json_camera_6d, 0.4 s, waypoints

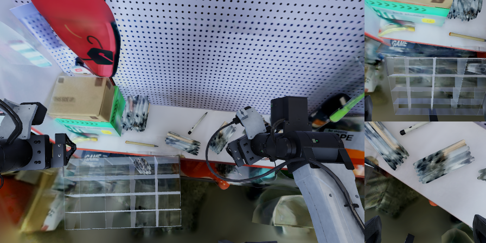R 174 66 540, -24 8 97, 88 -40 25, 86. L -312 64 431, -2 5 100, 100 -5 2, 98. Camera 706, 0 -48 -88
{"right": {"position": [0.174, 0.066, 0.540], "rotation": [-0.407, -0.913, -0.027, 0.880, -0.400, 0.254], "gripper": 0.086}, "left": {"position": [-0.312, 0.064, 0.431], "rotation": [-0.055, -0.997, 0.049, 0.998, -0.054, 0.021], "gripper": 0.098}}

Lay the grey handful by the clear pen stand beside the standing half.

{"right": {"position": [0.083, 0.072, 0.654], "rotation": [-0.751, -0.578, -0.320, 0.421, -0.792, 0.442], "gripper": 0.075}, "left": {"position": [-0.312, 0.064, 0.431], "rotation": [-0.055, -0.997, 0.049, 0.998, -0.054, 0.021], "gripper": 0.098}}
